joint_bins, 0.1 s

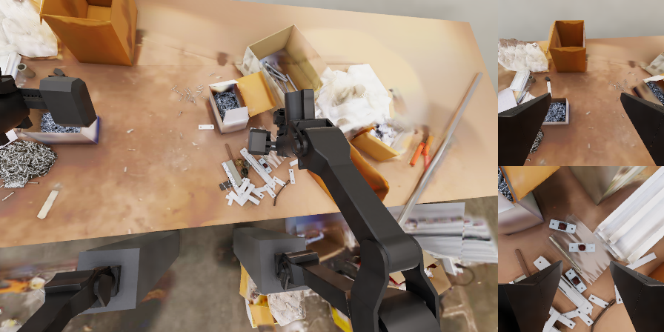R joints 6 89 58 -41 3 10, 330 -206 85, 32 -3 -95, -8 -100 1, 58. L joints 1 69 73 -43 1 1, 351 234 291, 77 0 -63, 0 -100 0, 86. Camera 141 -21 630, 23 -18 -96, -4 -98 17

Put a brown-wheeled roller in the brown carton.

128 128 128 128 128 128 173 128 128 128 128 128 128 254
